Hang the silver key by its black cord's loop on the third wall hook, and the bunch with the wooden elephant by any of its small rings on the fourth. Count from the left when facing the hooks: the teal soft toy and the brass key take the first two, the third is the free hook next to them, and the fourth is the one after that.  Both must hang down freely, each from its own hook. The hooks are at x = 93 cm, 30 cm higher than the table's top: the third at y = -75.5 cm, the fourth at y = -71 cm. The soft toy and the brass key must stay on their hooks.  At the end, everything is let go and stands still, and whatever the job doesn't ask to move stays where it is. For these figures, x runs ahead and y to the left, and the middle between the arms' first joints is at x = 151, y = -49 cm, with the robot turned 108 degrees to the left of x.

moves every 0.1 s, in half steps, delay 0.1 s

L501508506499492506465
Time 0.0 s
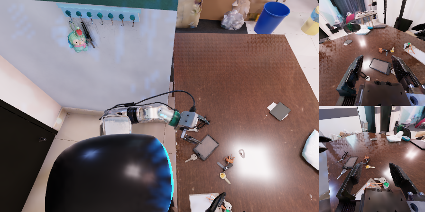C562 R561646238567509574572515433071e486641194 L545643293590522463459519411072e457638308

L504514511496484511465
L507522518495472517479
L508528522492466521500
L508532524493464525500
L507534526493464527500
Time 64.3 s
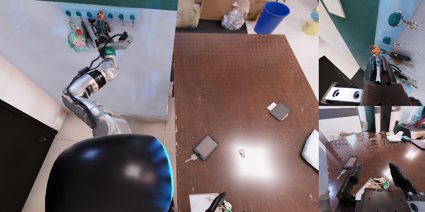C562 R561646238567509574572515432071e486641194 L444596394479453586509586550010e435605314

L498506498505498505500
L498504500
hold
hold
hold
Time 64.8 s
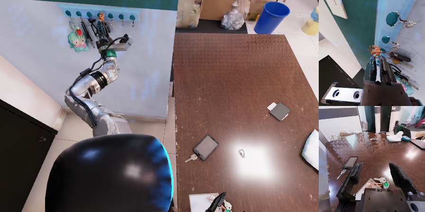C562 R561646238567509574572515432071e486641194 L445597393479449584507585553010e436606315

hold
L498500500500500500519
L498500500500500500519
L500500500500500500512
hold
hold
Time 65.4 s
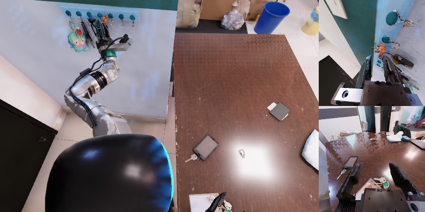C562 R561646238567509574572515432071e486641194 L444597393479449584506585553028e436606315

hold
hold
hold
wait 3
L501504494
L502508488
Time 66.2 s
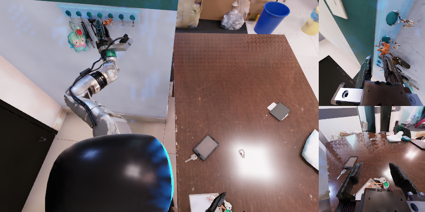C562 R561646238567509574572515432071e486641194 L444597393479449584506585553028e436607314

L504512480
L505516476
L504518468
L501518462
L499512471
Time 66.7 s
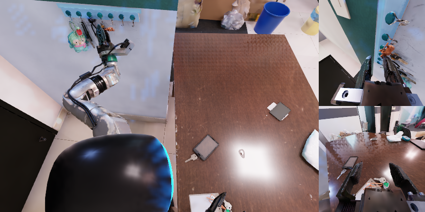C562 R561646238567509574572515432071e486641194 L445599388479449583506584553028e434608312

L501508474
L497508473
L496508471
L499506475
L499506484
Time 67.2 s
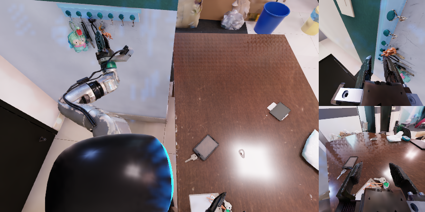C562 R561646238567509574572515432071e486641194 L445601382479449583506584553028e432608308

L499506485
L497506485
L495506483
L495508483
L496506487
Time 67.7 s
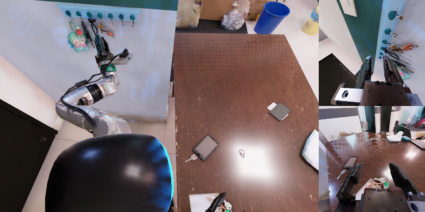C562 R561646238567509574572515432071e486641194 L445601379479449583506584554028e430609306

L497504493
L498502498
L496504497
L496504497
L496504497
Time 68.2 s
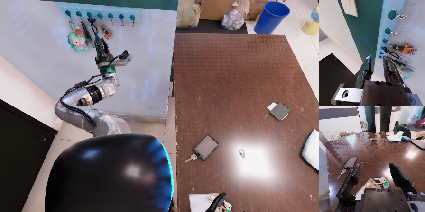C562 R561646238567509574572515432071e486641194 L445602378479449583506584553028e430609306

L498502500
hold
hold
hold
hold
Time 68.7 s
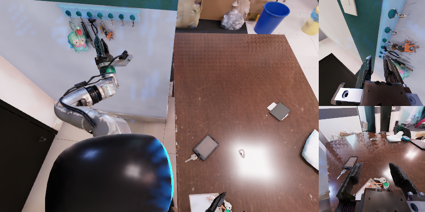C562 R561646238567509574572515432071e486641194 L444602378479449584506585553028e430609305

hold
hold
hold
hold
hold
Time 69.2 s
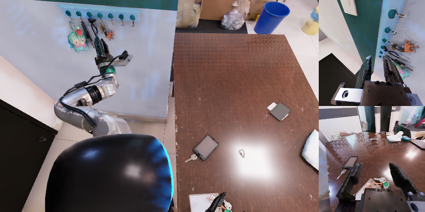C562 R561646238567509574572515432071e486641194 L444602378479449584506585553028e430609305

hold
hold
hold
hold
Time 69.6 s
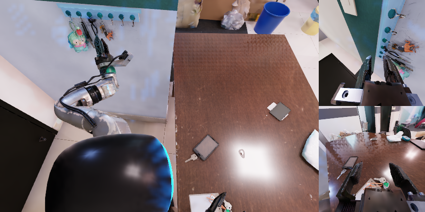C562 R561646238567509574572515432071e486641194 L444602378479449584506585553028e430609305

hold
hold
hold
hold
hold
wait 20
done
